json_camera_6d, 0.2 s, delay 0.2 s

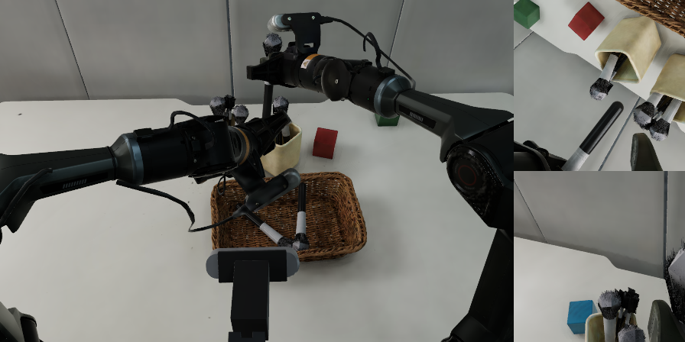R 26 -197 872, -49 -29 82, 87 -19 45, 18. L -8 -37 763, 22 -5 97, -82 53 21, 39. Camera 834, 0 -66 -75
{"right": {"position": [0.026, -0.197, 0.872], "rotation": [-0.024, -0.939, -0.342, 0.870, -0.188, 0.455], "gripper": 0.018}, "left": {"position": [-0.008, -0.037, 0.763], "rotation": [0.530, 0.844, -0.079, -0.819, 0.534, 0.209], "gripper": 0.039}}

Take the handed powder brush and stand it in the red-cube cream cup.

{"right": {"position": [0.024, -0.219, 0.899], "rotation": [-0.129, -0.787, -0.604, 0.892, -0.358, 0.276], "gripper": 0.000}, "left": {"position": [-0.021, -0.025, 0.784], "rotation": [0.780, 0.601, -0.177, -0.601, 0.797, 0.059], "gripper": 0.040}}
